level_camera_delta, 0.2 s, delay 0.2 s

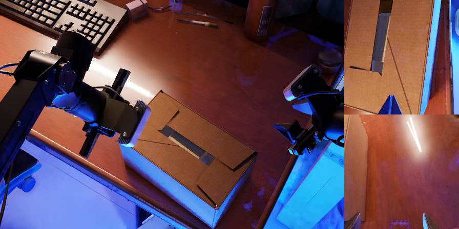R 212 705 417, -55 66 52, 69 1 72, 59. L -84 699 392, 61 79 2, -43 35 -83, 0. Camera 874, -1 86 52, 100 2 0

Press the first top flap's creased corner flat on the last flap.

R500500500500500500501 L482486483511500493541
